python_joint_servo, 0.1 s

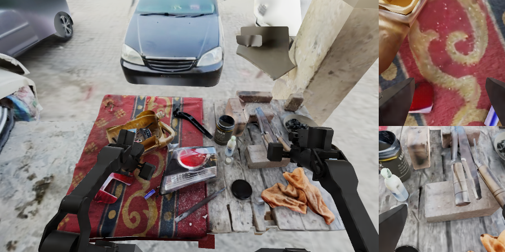R joints -1 70 73 -45 0 1, 349 -313 266, 75 0 -66, -1 -100 -1, 86. L joints -6 86 64 -47 4 16, 335 264 110, 36 -11 -93, -37 -93 -4, 63. Camera -69 56 851, 66 -1 -75, 2 -100 3
right.servo_j([-0.011, 1.214, 1.276, -0.784, -0.008, 0.012])
right.gripper.move(0.086)
left.servo_j([-0.103, 1.494, 1.118, -0.814, 0.065, 0.275])
left.gripper.move(0.063)

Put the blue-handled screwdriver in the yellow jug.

left.servo_j([-0.119, 1.374, 0.890, -0.721, 0.152, 0.442])
